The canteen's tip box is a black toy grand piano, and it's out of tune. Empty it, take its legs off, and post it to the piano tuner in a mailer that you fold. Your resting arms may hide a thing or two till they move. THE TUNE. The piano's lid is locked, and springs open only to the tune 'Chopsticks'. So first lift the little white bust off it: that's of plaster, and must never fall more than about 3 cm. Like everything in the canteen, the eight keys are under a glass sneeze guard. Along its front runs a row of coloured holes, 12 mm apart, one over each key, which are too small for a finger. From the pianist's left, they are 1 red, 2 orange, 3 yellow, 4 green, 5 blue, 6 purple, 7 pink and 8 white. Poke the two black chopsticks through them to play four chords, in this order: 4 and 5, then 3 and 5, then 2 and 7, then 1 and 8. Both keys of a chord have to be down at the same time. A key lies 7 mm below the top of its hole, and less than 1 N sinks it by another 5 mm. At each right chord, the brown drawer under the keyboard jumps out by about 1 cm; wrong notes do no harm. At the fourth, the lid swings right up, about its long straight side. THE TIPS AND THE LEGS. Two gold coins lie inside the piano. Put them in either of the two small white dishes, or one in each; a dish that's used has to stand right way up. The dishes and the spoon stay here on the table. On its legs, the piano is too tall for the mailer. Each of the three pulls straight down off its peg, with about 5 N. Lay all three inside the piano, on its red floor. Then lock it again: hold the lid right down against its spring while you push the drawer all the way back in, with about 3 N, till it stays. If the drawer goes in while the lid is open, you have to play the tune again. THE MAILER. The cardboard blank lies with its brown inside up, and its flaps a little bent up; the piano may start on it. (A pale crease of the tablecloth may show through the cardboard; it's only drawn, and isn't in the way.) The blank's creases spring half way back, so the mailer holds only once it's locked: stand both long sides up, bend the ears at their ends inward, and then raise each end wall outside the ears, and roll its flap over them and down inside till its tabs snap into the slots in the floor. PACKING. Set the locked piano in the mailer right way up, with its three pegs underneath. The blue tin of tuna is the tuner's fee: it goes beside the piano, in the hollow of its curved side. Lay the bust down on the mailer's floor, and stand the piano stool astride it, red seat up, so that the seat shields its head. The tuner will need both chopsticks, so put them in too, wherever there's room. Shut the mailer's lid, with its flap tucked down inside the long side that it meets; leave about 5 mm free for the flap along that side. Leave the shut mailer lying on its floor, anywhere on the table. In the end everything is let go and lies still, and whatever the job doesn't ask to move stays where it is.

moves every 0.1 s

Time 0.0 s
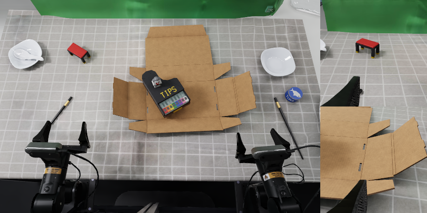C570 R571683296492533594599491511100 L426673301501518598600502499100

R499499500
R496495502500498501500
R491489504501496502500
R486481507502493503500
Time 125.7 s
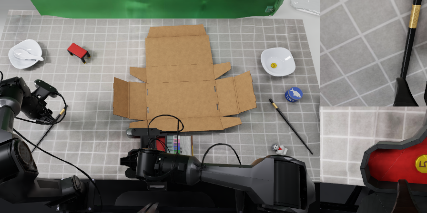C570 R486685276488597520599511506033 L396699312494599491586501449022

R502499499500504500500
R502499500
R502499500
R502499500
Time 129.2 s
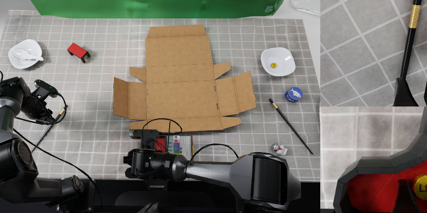C570 R489697278500598519600500501028 L396699312494599491586501449022

R500500500500500500476
R500500500500500500488
R499500500500500500489
R500500500500500500489
R500500500500500500489
R500498500
R500496500
R500494500
R499492500
R499492500
R499492500
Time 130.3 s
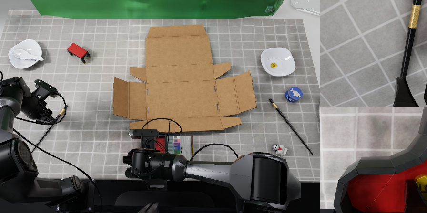C570 R489697278500598519600500501021 L396699312494599491586501449022

R499493500
R498493500
R498493500
R499494500
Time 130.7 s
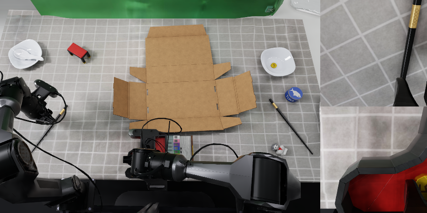C570 R488696278500598520600500501021 L396699312494599491586501449022

R499495500
R499495500
R499495500
R499495500
R499495500
R499496500
R500497500
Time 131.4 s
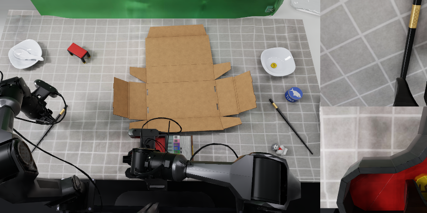C570 R488696278500598520600500501021 L396699312494599491586501449022

R500498500
hold
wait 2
R500484499500499502490
R500470499500499505490
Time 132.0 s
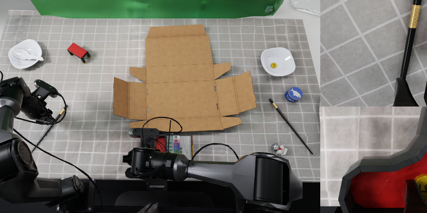C570 R488693278498598520600501501021 L396699312494599491586501449022

R500472499500499505490
R499480514500500504490
R498488528500501503490
R497490538500502503490
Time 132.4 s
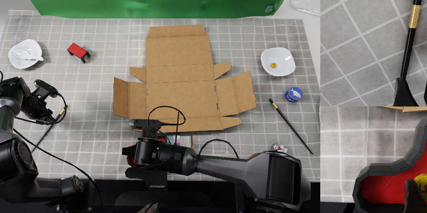C570 R488686282493598520600507500021 L396699312494599491586501449022

R500494541500502502490 L511497508501504500500
R503498541500502500490 L523493517503508501500
R506503542500502499490 L532490524504511501500
R504505528 L524491517503508500500
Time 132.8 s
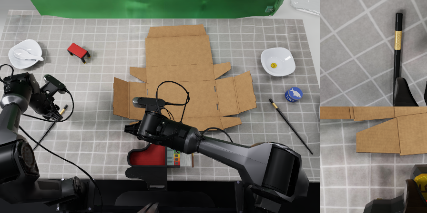C570 R489683298491597522599510496021 L403697317492600495580503441022

R506505527 L526491514503508500500
R508505531499501499490 L531491514503509500500
R510505538500502499490 L538489517503511500500
R507506528 L527492512502507499500
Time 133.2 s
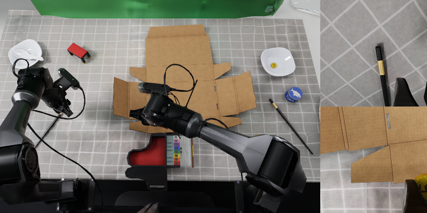C570 R492682307492597522599510494021 L411695322492600499574505433022

R509506527500501499490 L528492510503507499500
R512506531499501499490 L533492509503508499500
R515506538499502499490 L541490510503510499500
R511506527 L529492507503507499500
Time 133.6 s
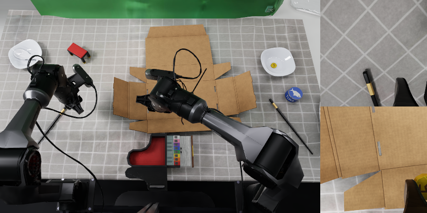C570 R496683318493597523599509492021 L421692325492600503566507425022

R512507526500501499490 L530492505502507498500
R515507528500501499490 L534491504502508498500
R519507534499502499490 L542490504503510498500
R514506525 L531492502502506498500
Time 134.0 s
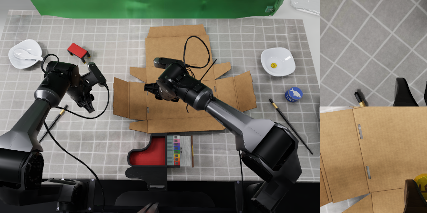C570 R503683329494597524599509489021 L434690327494600506557508418022

R515506524499501499490 L531493499502506498515
R518507527500501499490 L535492497502508498515
R523507532500502499490 L542491497502510498508
R517507523 L530493498502507498500
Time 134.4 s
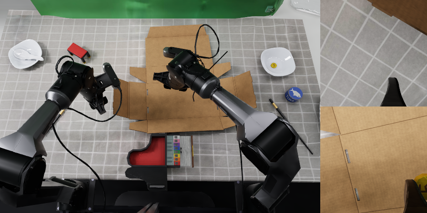C570 R510684338496597524599508486021 L445688327497600509548510413036

R518507523 L530493495502507498500
R521507525499501499490 L534493492501508497500
R526507530500502499490 L541491490502510497500
R519507522 L530493493501506498500
